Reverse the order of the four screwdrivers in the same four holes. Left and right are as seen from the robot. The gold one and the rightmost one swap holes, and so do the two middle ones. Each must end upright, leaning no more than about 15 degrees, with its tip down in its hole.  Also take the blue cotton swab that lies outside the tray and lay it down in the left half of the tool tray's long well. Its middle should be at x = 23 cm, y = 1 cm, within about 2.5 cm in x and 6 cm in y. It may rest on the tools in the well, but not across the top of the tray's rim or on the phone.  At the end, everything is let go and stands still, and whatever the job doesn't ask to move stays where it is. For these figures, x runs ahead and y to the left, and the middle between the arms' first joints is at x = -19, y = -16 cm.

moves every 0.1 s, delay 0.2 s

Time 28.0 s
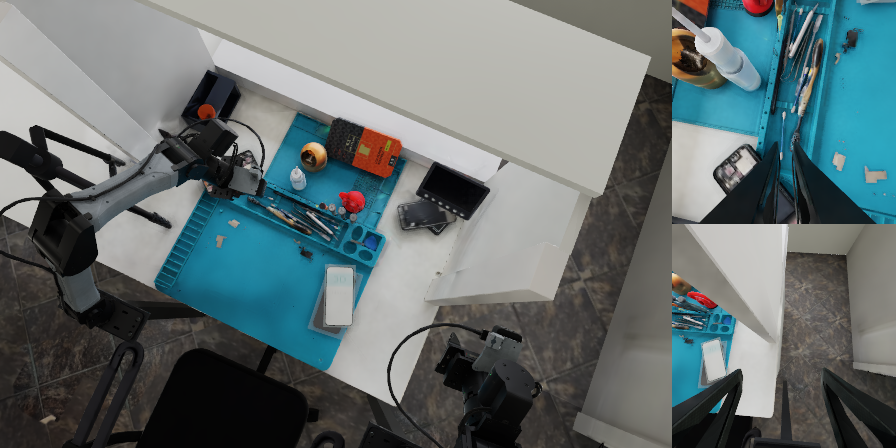C579 R565710236519578560594502467077 L457760323551586492479504402018

R475520513509508497491 L506468487497486484500
R476521514509508497491 L506470486497486484500
R477520514510508497495 L506471486496487484500
R477520514510508497491 L505472487497487484505
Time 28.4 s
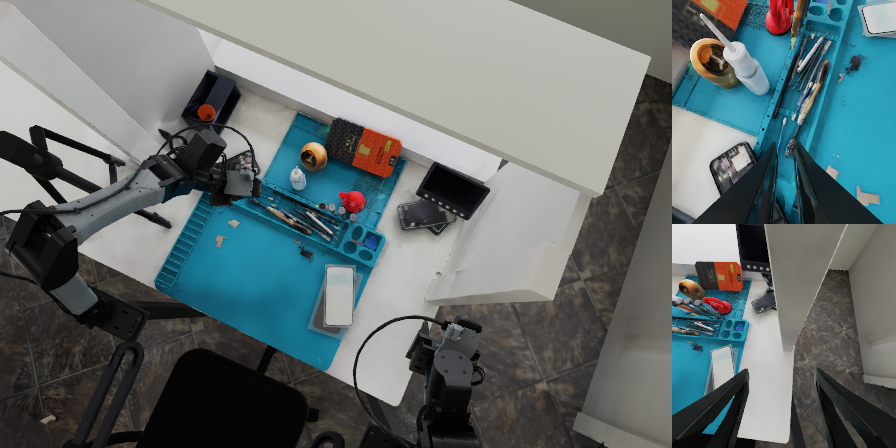C579 R553718243521570568595503468064 L457757321562579501494506400020

R477520514510507496491 L505473488498486485505
R477521515510507496495 L504474489498486486500
R477524515509507495491 L504474491499485486500
R477524514509507495491 L503476493500485486500
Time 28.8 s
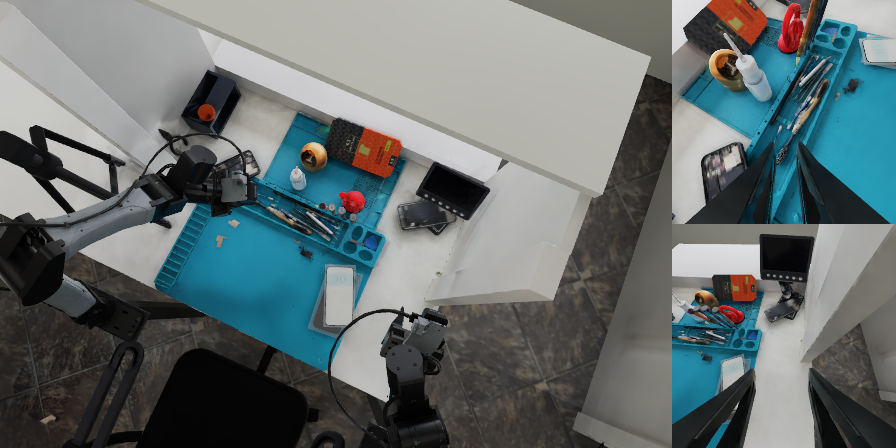C579 R542724249522560577595504469055 L458755317571570510509505401024

R477524514509507495495 L502477493500484487500
R478523515509507495491 L502478495500484487500
R479523516509506495491 L502478496501484487500
R479523516508506494500 L501478497502484487500
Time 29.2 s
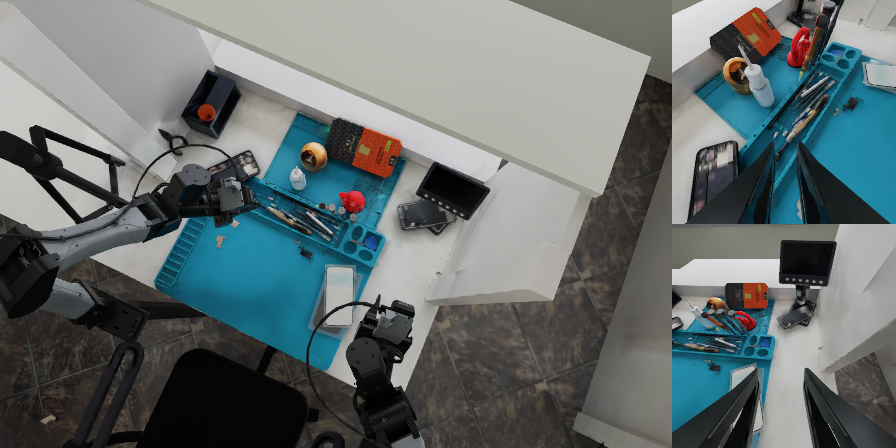C579 R531731256525550583595504469042 L459754315576561521524504403024

R480524516508506494492 L501479497502484488500
R480525518508506494493 L501479499503483488500
R481526519508506494500 L501479500504483488500
R483526521507507493494 L501483501504483489500
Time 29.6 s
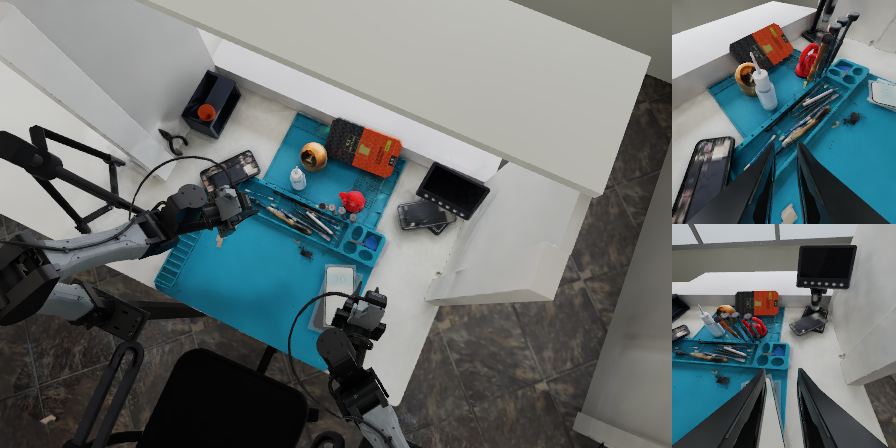C579 R521737264528539588595505468030 L460753312578553533538503407024

R484524524507507492494 L500488501503482490500
R484518528508507493500 L500493502503482491500
R484513532509507494495 L499496502503482492500
R485513533509507494495 L498498502504482492500
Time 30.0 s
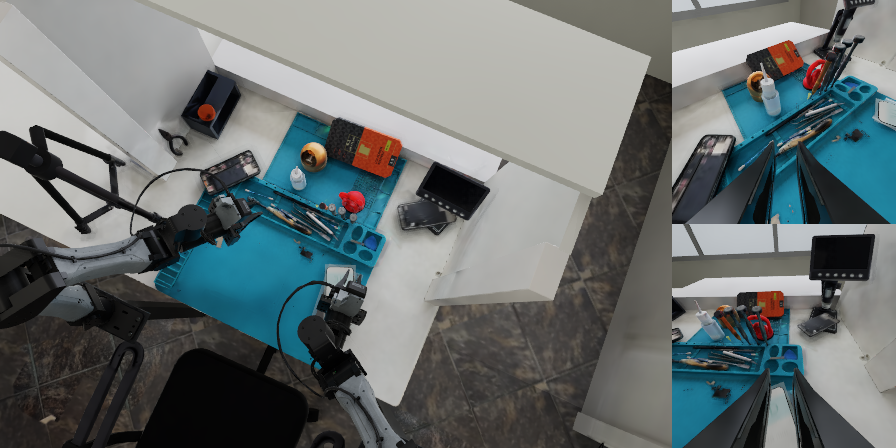C579 R514748273533530589593504464025 L461751310577543548552503414024

R486515534508507493500 L498495502504482492500
R494516533505505494500 L498493503505482492500
R501514530503504495500 L497492504504483492500
R506510527502503496500 L497492504504484492500
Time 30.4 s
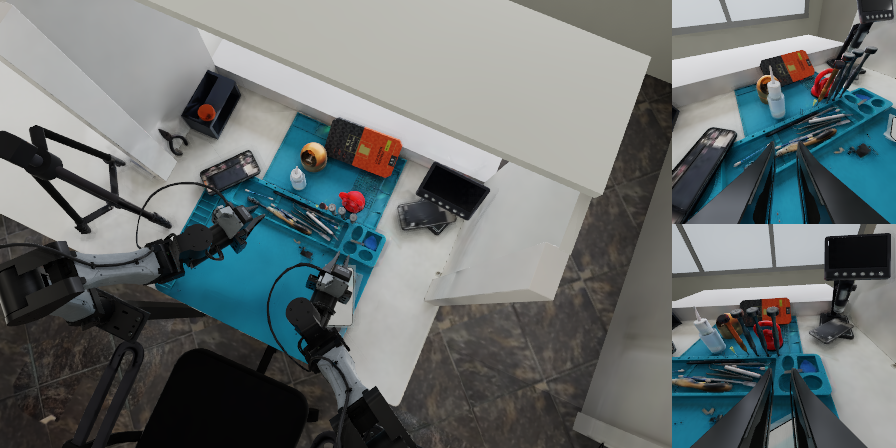C579 R509755284538521590592503461020 L462753309571536561564502423024

R509508525502503497500 L496493504503486493500
R506506519501502498500 L497493503503490495500
R504506516 L498492503503491495495
R503504516 L499491502503491494495
